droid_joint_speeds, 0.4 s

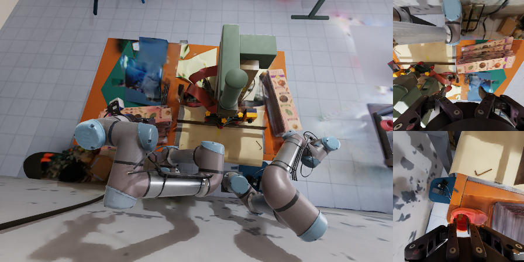R joints -134 -95 -116 -60 90 32, 250 -662 124, 0 0 -100, 97 26 0, 26. L joints -2 -49 -78 -142 61 89, 265 289 572, 50 -1 -87, 1 100 0, 87. Camera 46 -2 1182, 28 6 -96, 9 -100 -3

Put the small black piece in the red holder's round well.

[0.12, 0.14, -0.39, 0.23, -0.01, -0.95, 0.70, 0.00, 0.00, 0.00, 0.00, 0.00, 0.00, 0.01]
